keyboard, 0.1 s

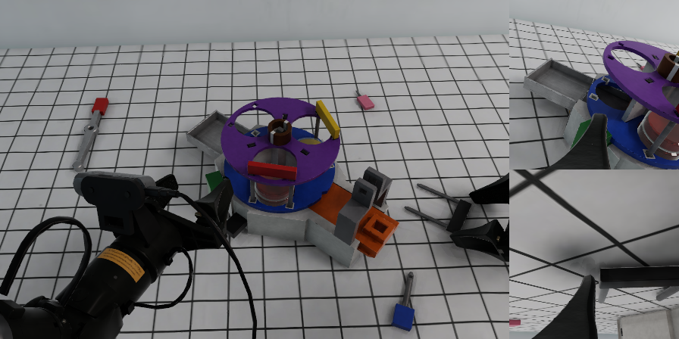R 304 561 367, -58 72 38, -56 -2 -83, 81. L -77 428 326, 41 20 89, 89 -30 -35, 73. Camera 581, -2 77 63, 100 2 0

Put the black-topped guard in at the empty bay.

R> a1 f1 w1
